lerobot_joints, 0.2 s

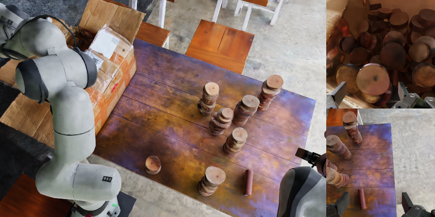R joints -6 -63 -7 -162 0 125 -9, 350 -347 384, 46 2 -89, -2 -100 -3, 88. L joints 20 37 43 -90 -55 100 151, 498 734 199, 34 -39 -86, -92 -34 -21, 88. Camera -108 -40 1269, 43 19 -88, 41 -91 0
{"right_j1.pos": -5.9, "right_j2.pos": -62.9, "right_j3.pos": -6.9, "right_j4.pos": -161.9, "right_j5.pos": -0.3, "right_j6.pos": 125.4, "right_j7.pos": -9.2, "right_grip.pos": 100, "left_j1.pos": 19.6, "left_j2.pos": 37.2, "left_j3.pos": 42.7, "left_j4.pos": -90.4, "left_j5.pos": -54.5, "left_j6.pos": 100.3, "left_j7.pos": 150.6, "left_grip.pos": 100}

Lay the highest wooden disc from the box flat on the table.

{"right_j1.pos": -5.9, "right_j2.pos": -62.9, "right_j3.pos": -6.9, "right_j4.pos": -161.9, "right_j5.pos": -0.3, "right_j6.pos": 125.4, "right_j7.pos": -9.2, "right_grip.pos": 100, "left_j1.pos": 18.9, "left_j2.pos": 38.7, "left_j3.pos": 41.1, "left_j4.pos": -91.8, "left_j5.pos": -55.9, "left_j6.pos": 103.4, "left_j7.pos": 151.3, "left_grip.pos": 100}
